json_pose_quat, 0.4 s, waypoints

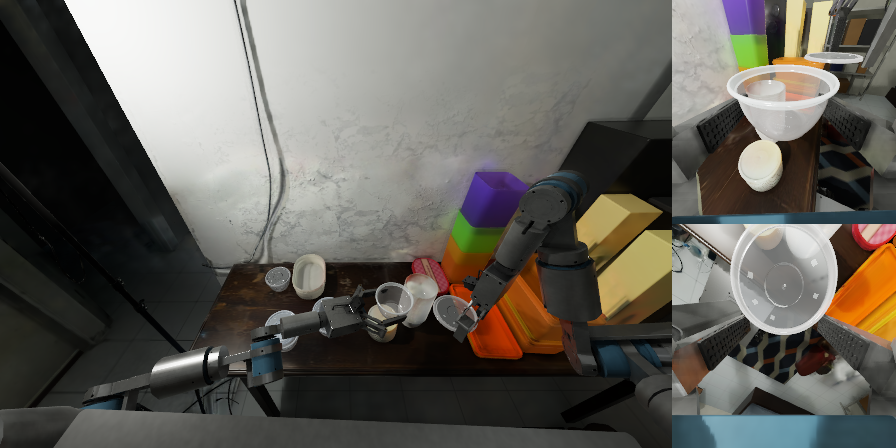R 357 -304 262, -1 0 -100, 62 -79 0, 86. L 434 -141 239, 38 -89 -24, -92 -39 0, 85. Base. Camera 49 -2 813, 80 5 -60, 4 -100 -2
{"right": {"position": [0.357, -0.304, 0.262], "rotation": [0.001, -0.946, -0.325, 0.002], "gripper": 0.086}, "left": {"position": [0.434, -0.141, 0.239], "rotation": [0.339, 0.658, -0.434, 0.514], "gripper": 0.085}, "base": [0.000, 0.000, 0.000]}

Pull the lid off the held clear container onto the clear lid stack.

{"right": {"position": [0.354, -0.313, 0.263], "rotation": [0.001, -0.952, -0.306, 0.003], "gripper": 0.074}, "left": {"position": [0.504, -0.213, 0.264], "rotation": [0.340, 0.646, -0.399, 0.555], "gripper": 0.044}, "base": [0.000, 0.000, -0.002]}
